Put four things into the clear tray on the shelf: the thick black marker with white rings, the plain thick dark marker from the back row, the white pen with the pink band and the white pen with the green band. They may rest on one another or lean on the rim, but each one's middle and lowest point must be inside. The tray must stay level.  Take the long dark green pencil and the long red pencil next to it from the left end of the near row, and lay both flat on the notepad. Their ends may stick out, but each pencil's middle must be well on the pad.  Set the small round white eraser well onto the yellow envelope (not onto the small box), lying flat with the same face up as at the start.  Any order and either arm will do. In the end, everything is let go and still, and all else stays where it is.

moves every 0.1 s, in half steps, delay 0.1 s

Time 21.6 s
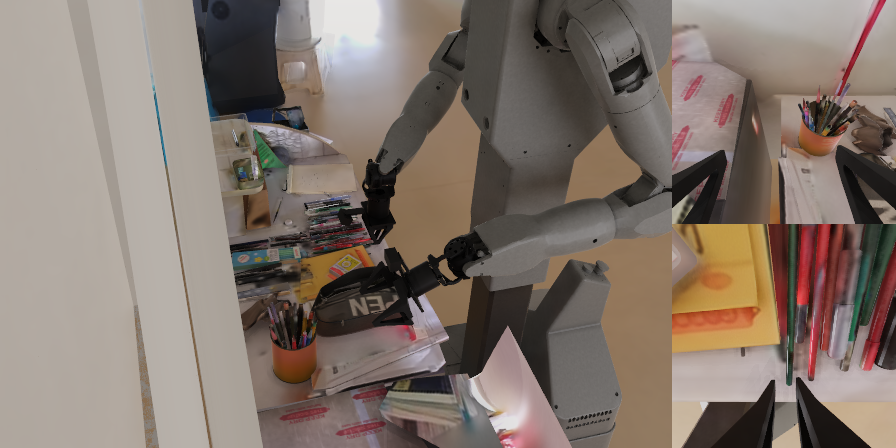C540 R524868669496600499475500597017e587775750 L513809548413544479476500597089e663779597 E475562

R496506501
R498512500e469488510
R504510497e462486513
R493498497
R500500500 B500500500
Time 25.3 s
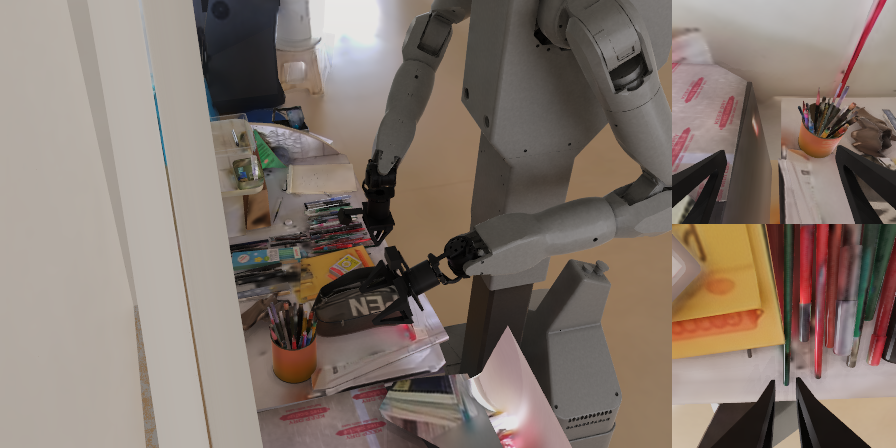C540 R525868667497600498482501598017e566766757 L513808548412543479476500597089e663778597 E475562

R490500502
R480498504
R482498503
R493502503
R498504502
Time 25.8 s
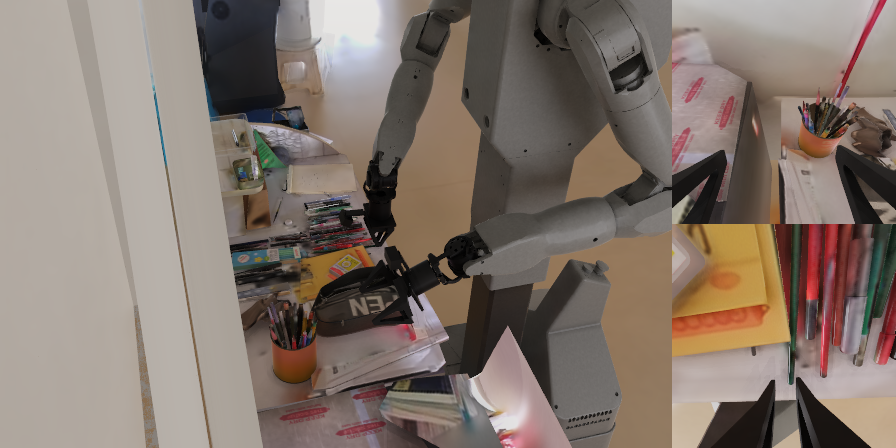C540 R525868666498600498481502598017e564765757 L513808548412543479476500597089e663778597 E475562

R500504502
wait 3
R496504503
R493504507500502500500
R493510505
R499516504
R500514500e483498497
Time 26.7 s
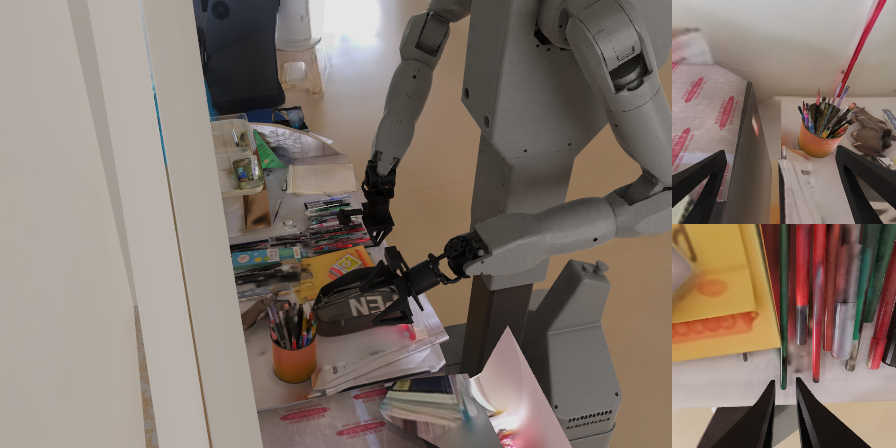C540 R524869668497600498482501598017e564765757 L513808548412543479476500597089e663778597 E475562

R500508498e484498499
R495500495
R495500497
R502504500
R504504499
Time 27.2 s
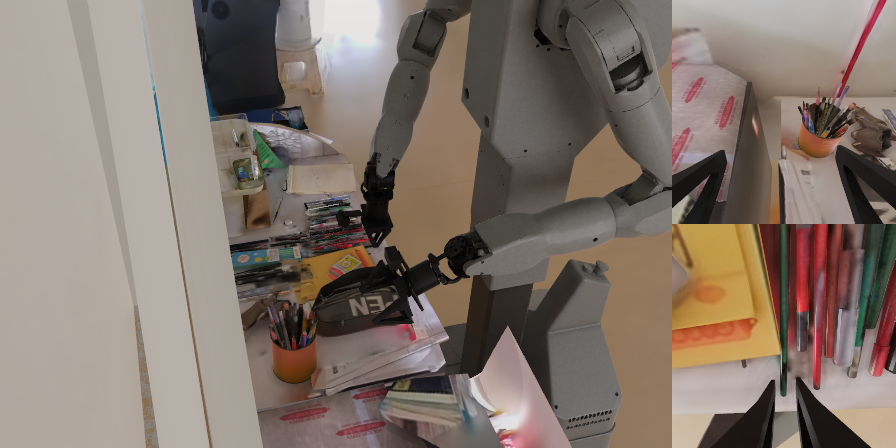C540 R524870668497600498482502598017e562764757 L513808548412543479476500597089e663778597 E475562

R504504499
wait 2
R500504498
R498506498
R496504501502500500495
R498504502502500500495
R500502498500500500495
R500504498500500500495
R500504498500500500495
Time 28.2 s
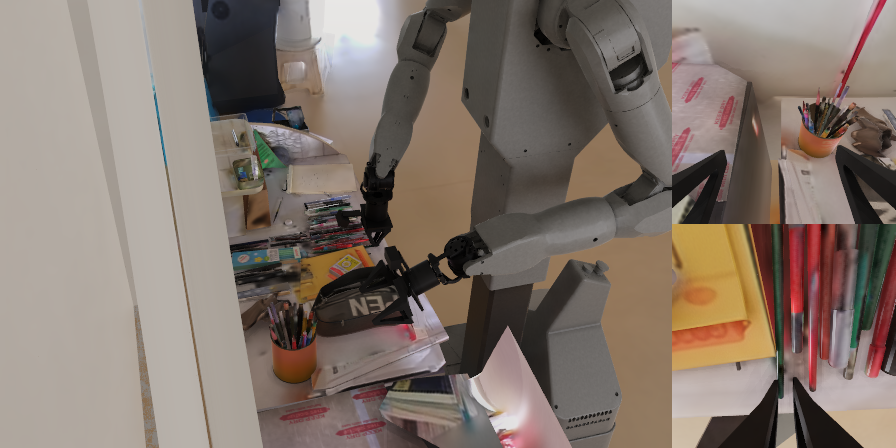C540 R523870668497600499482501598009e562764757 L513808548412543479476500597089e663778597 E475562

R500502498500500500495
R500502500500500500495
hold
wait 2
R500494500500500500507
R500484500
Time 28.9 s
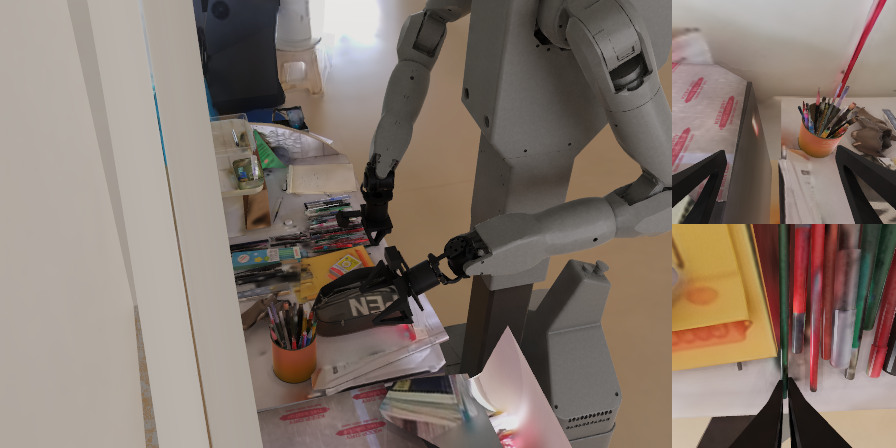C540 R523870668497600499482501598004e561764757 L513808548412543479476500597089e663778597 E475562

R500462500e481482520
R498444502e463466530
R487458505
R476482505
R483500505
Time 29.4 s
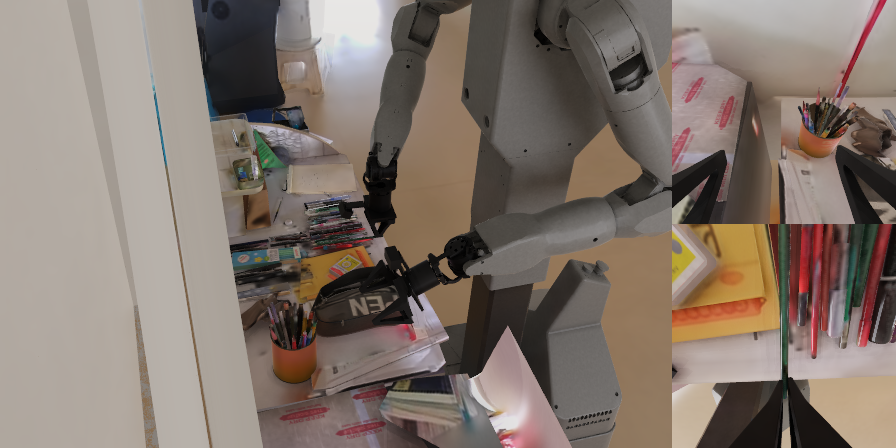C540 R524861667498600498482502598004e557760760 L513808548412543479476500597089e663778597 E475562

R500504502
R505504503
R502504502
R502504502
R502504502
R502504502
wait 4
R495502527
R490502555
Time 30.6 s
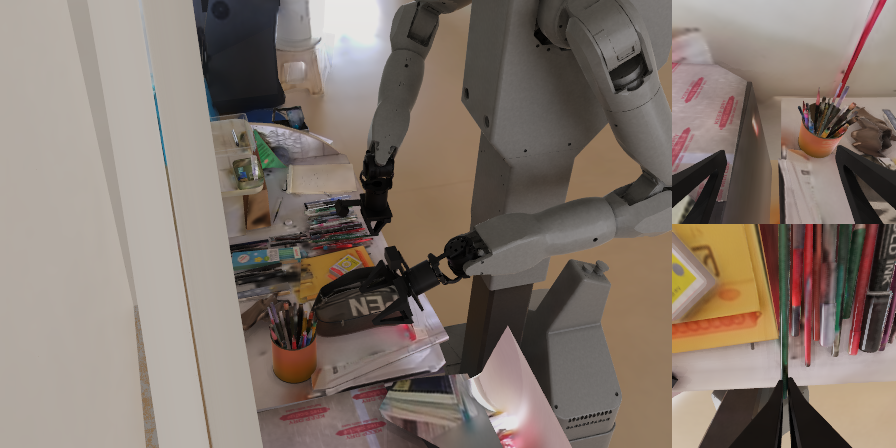C540 R523861668497600498482501598004e556759761 L513808548412543479476500597089e663778597 E475562

R485504580500498500500
R485504591
R484502587502496500500
R492502553e491470528
R491502549
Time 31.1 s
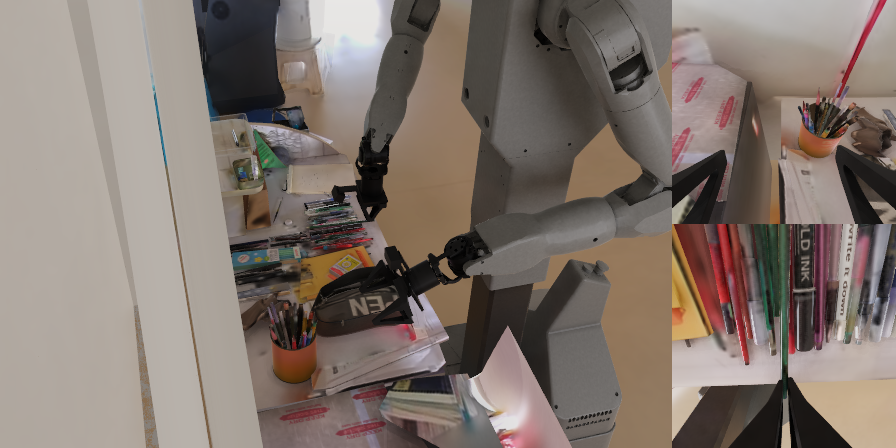C540 R521862685497600499481501598004e557751771 L513808548412543479476500597089e663778597 E475562

R484498556
R475496572500498502500
R479498561
R483500558
R485500558498496500500
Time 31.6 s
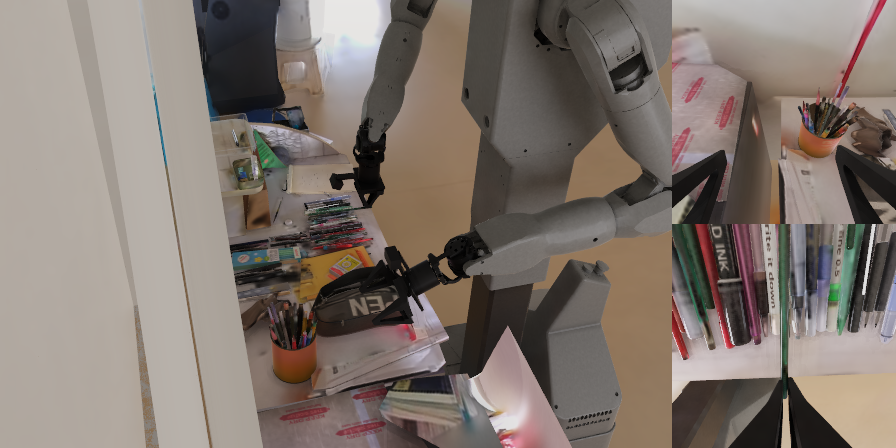C540 R519862699498600499480500598004e558743778 L513808548412543479476500597089e663778597 E475562

R485500572
R486500564
R485502562
R487502561500498500500
R487500572
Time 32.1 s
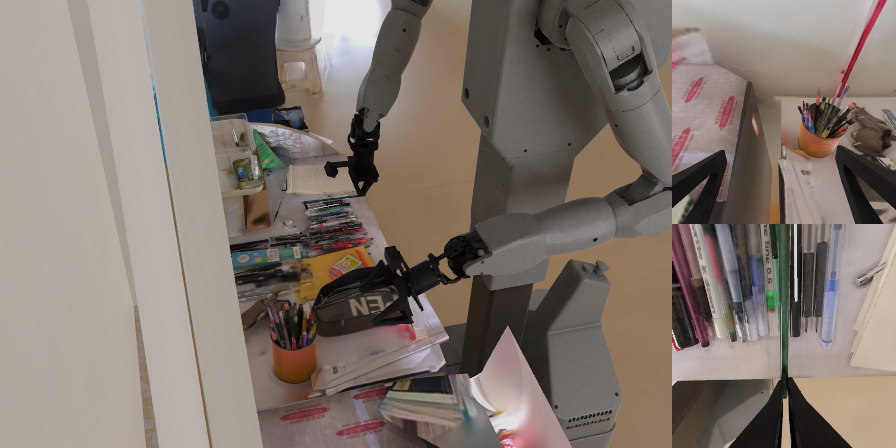C540 R515861711497600497478502598004e558736784 L513808548412543479476500597089e663778597 E475562

R489502561
R490502563504498499500
R492502563
R492502575500496498500
R489502561
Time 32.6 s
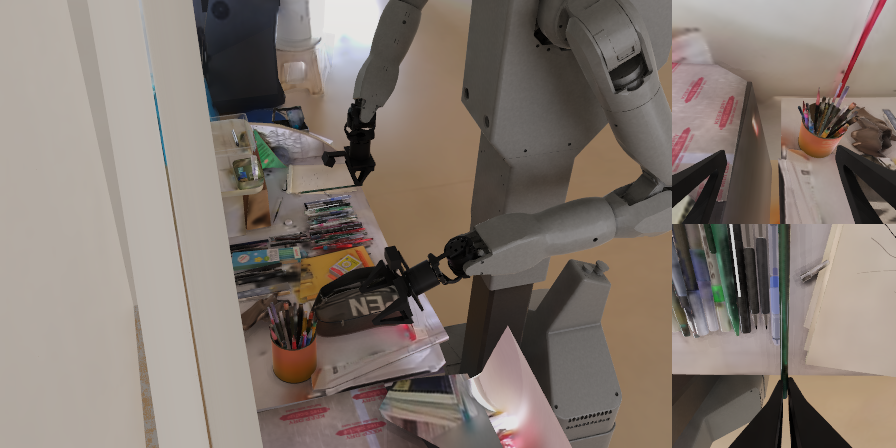C540 R513861724497600496476503597004e560730788 L513808548412543479476500597089e663778597 E475562

R488506563
R487510558500498500500
R492510544
R492512542
R489512539
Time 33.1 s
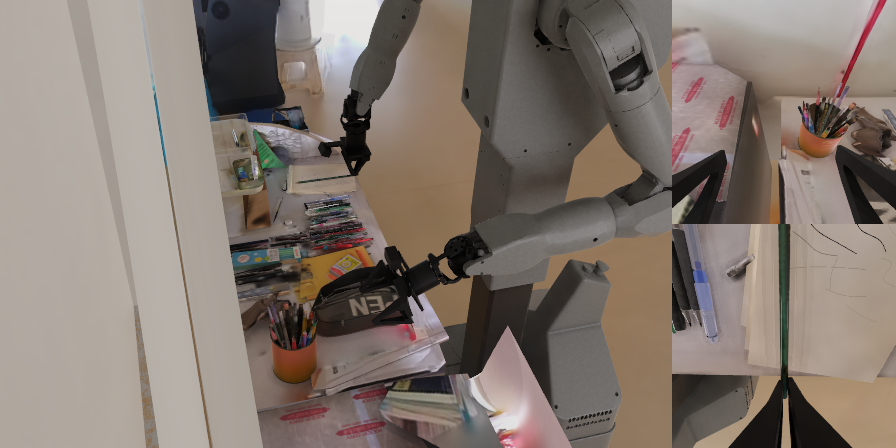C540 R511863738497600497475502597004e561726791 L513808548412543479476500597089e663778597 E475562

R494510523
R494512520e508510498
R493514518e508512498
R498518523
R507514513
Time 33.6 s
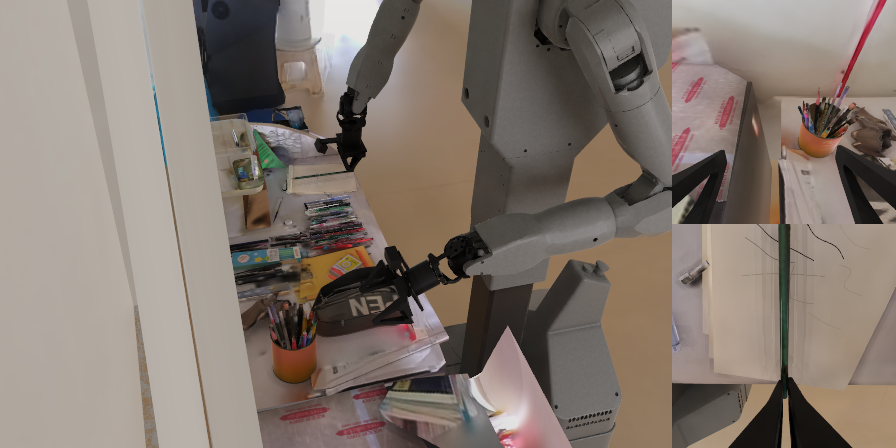C540 R508865745496600498475501597004e562726791 L513808548412543479476500597089e663778597 E475562

R501512506
R497512507
R496512509
R496512509
R493512507
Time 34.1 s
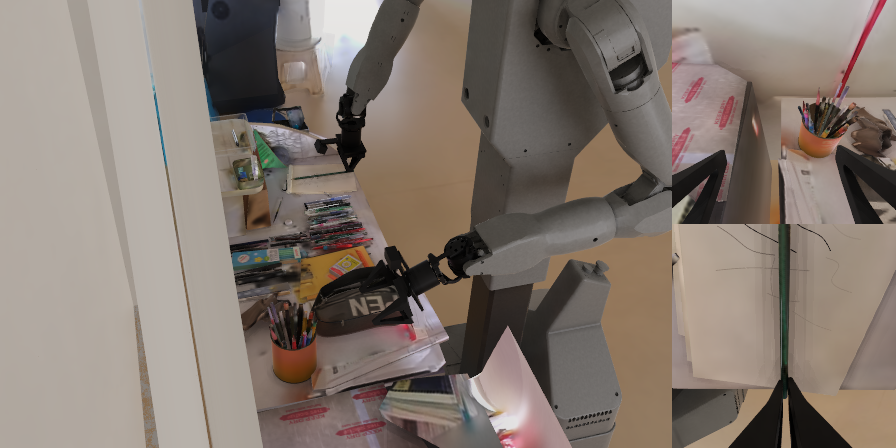C540 R508867748497600498475501597004e562727790 L513808548412543479476500597089e663778597 E475562

R495508505
R498504500500498500514
R499502496500498500514
R497502496500500500509
hold
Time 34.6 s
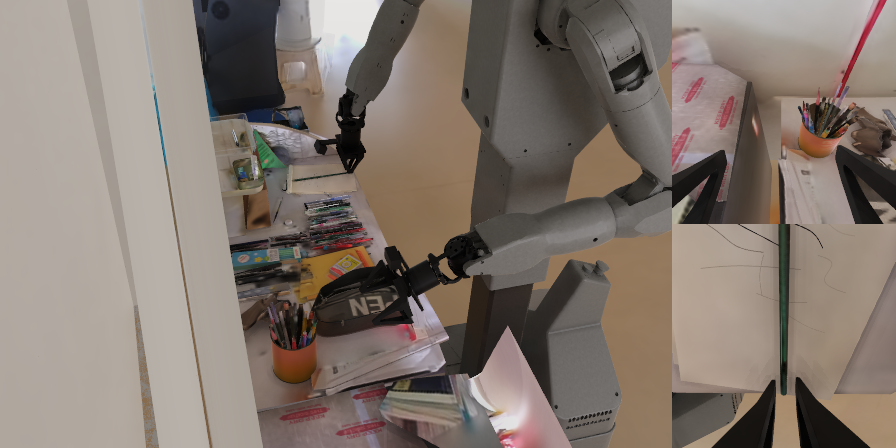C540 R508869749497600498475501597016e562727790 L513808548412543479476500597089e663778597 E475562

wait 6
R501478496
R502452491
R512462465
R511482453
R518498435
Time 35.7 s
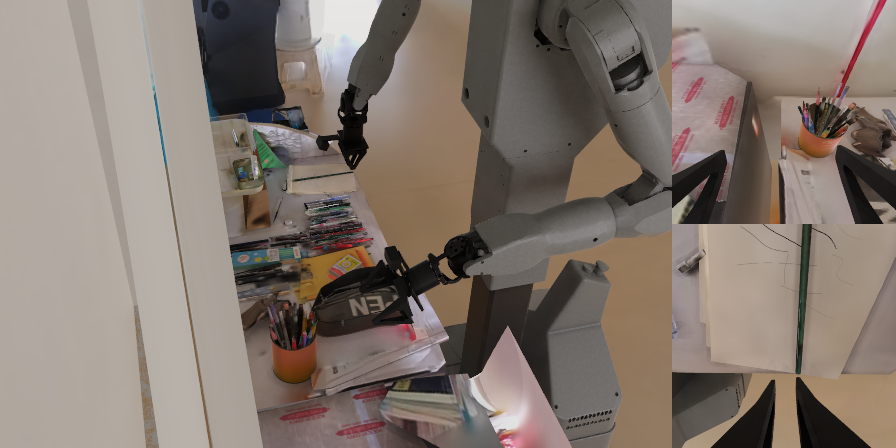C540 R509862745497600500474499597016e562725792 L513808548412543479476500597089e663778597 E475562

R526504413
R525504416
R522506424
R524506424
R526508424
